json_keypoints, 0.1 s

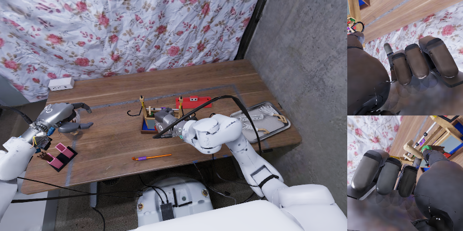R 448 -23 248, 76 -32 -57, -41 -91 -4, 7, tips -40 -147 232, -40 -164 235, -20 -140 138, -1 -141 133, 16 -150 128. L 481 302 299, 26 -36 -90, 96 11 24, 41, tips -87 137 214, -87 191 219, -43 153 124, -25 150 119, -9 162 112. Camera 41 38 878, 56 -10 -83, -18 -98 0
{"right": {"points": [357.2, 15.1, 316.8, 453.5, -10.7, 248.8, 442.5, -34.9, 247.6], "thumb": [-40.3, -146.9, 231.8], "index": [-40.5, -163.6, 235.0], "middle": [-19.6, -139.8, 138.1], "ring": [-0.9, -141.5, 132.6], "little": [15.9, -149.6, 128.3]}, "left": {"points": [449.0, 344.7, 406.6, 509.8, 305.2, 306.3, 451.4, 298.7, 291.7], "thumb": [-87.4, 136.9, 213.7], "index": [-87.3, 190.8, 218.5], "middle": [-43.0, 152.8, 124.5], "ring": [-25.1, 150.2, 118.7], "little": [-8.7, 161.9, 111.6]}}

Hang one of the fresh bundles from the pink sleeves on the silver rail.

{"right": {"points": [360.8, 11.1, 316.9, 457.1, -20.4, 251.7, 448.5, -38.4, 250.9], "thumb": [-40.2, -146.9, 231.7], "index": [-40.4, -163.4, 234.9], "middle": [-19.6, -139.9, 138.0], "ring": [-0.8, -141.4, 132.8]}, "left": {"points": [449.0, 344.3, 406.6, 510.8, 305.1, 306.5, 450.4, 298.3, 291.5], "thumb": [-87.3, 137.1, 213.6], "index": [-87.1, 190.5, 218.5]}}
